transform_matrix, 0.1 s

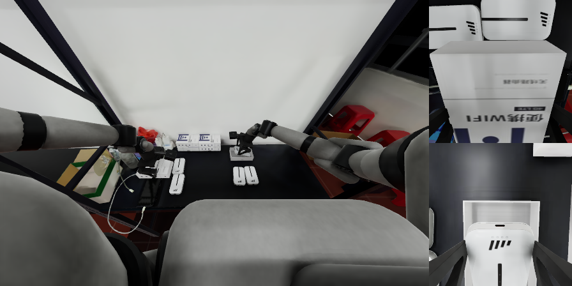R 541 -89 61, -1 37 -93, 100 1 -1, 63. L 375 328 125, 1 0 -100, -100 -1 -1, 86. Base. Camera 62 62 609, 70 0 -72, 0 -100 0
right matrix: -0.007 1.000 -0.011 0.541 0.928 0.011 0.372 -0.089 0.372 -0.008 -0.928 0.061; gripper: 0.063
left matrix: 0.009 -1.000 0.007 0.375 -1.000 -0.009 -0.002 0.328 0.002 -0.007 -1.000 0.125; gripper: 0.086
base: 0.000 0.000 0.000

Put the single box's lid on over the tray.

right matrix: -0.006 1.000 -0.008 0.542 0.927 0.008 0.374 -0.089 0.374 -0.005 -0.927 0.054; gripper: 0.058
left matrix: 0.008 -1.000 0.008 0.375 -1.000 -0.008 -0.002 0.328 0.002 -0.008 -1.000 0.125; gripper: 0.080
base: 0.000 0.000 -0.001
